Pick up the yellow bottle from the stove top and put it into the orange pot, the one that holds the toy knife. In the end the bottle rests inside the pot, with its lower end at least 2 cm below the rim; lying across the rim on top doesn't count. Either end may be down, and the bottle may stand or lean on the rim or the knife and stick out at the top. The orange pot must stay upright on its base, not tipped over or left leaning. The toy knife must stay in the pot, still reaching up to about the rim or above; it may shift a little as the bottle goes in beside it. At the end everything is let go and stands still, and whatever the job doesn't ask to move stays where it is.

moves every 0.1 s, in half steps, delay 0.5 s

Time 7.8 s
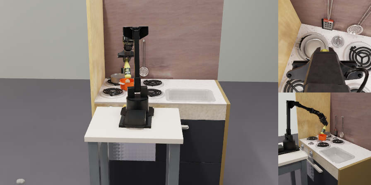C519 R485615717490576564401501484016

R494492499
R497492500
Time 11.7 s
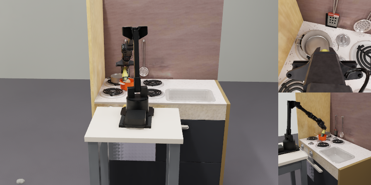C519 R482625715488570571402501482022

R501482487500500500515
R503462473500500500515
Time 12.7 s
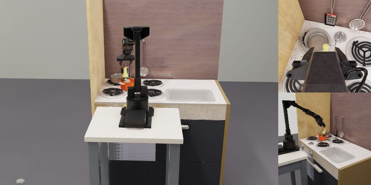C519 R484614708489571569401501483042

R500496500
hold
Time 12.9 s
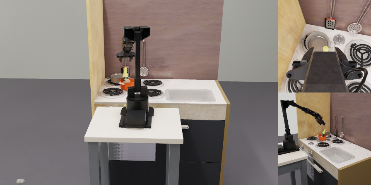C519 R484612708489570570402501483042

hold
hold
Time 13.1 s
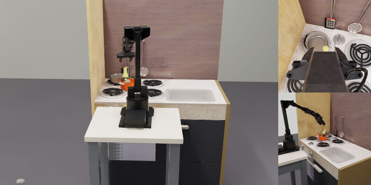C519 R484612708489570570402502482042

hold
hold
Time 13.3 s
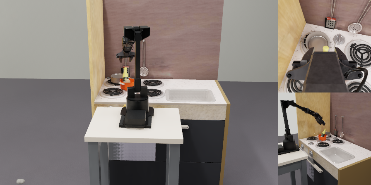C519 R484612708489570570402502482042

hold
hold
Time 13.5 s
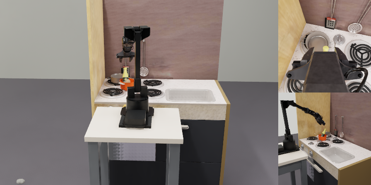C519 R484612708489570570402502482042

hold
hold
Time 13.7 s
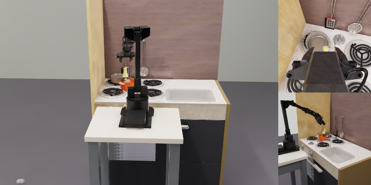C519 R484612708488570570402502482042

hold
hold
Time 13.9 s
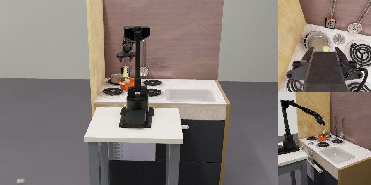C519 R484612708489570570402502482042

hold
hold
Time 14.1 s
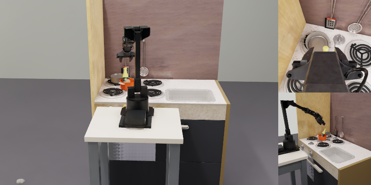C519 R484612708489570570402502482042

done
